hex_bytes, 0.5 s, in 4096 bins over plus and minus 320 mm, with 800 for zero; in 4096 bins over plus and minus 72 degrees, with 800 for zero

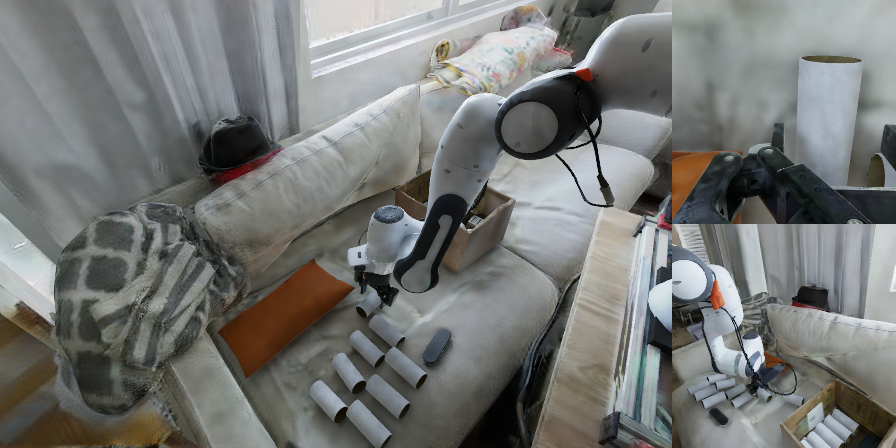R 61 865 551, -9 100 -2, 73 5 -68, 71. Camera 1071, -4 70 71, 100 6 0

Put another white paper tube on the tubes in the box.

8017FD8308027FC7F7AE9
